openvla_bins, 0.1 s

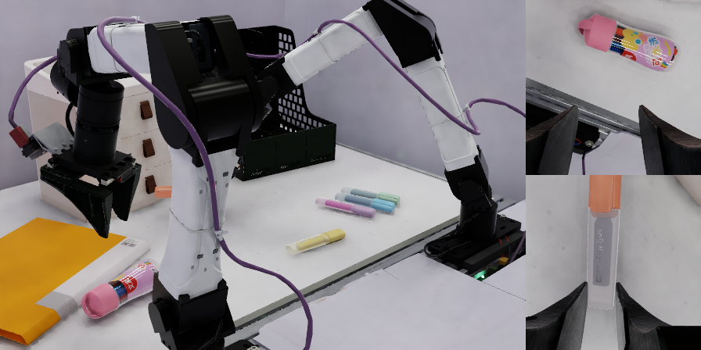R -103 21 1341, -65 72 25, -6 -38 92, 23. L -218 63 995, -21 88 43, 32 -36 88, 53. Camera 580, 0 -93 -37

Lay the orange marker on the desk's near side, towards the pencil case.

133 132 121 128 128 127 0 128 128 128 128 128 128 162
